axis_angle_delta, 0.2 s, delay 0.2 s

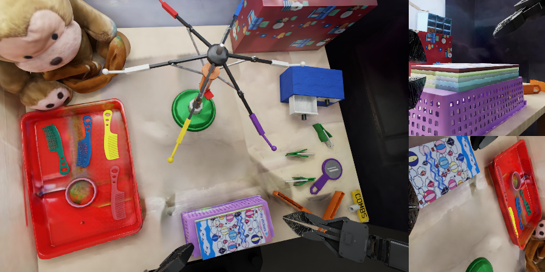R 178 -148 172, 36 71 -60, 90 -44 1, 0. L 138 101 95, 51 -86 -5, -3 5 -100, 14. Camera 325 142 731, 16 -19 -97, -15 -97 17

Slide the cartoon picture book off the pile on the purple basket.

right position: -2.5 0.0 -6.0; rotation: -0.74 0.46 0.50 6.2
left position: 0.0 0.0 0.0; rotation: -0.97 -0.22 0.02 0.1; gripper: 1.3
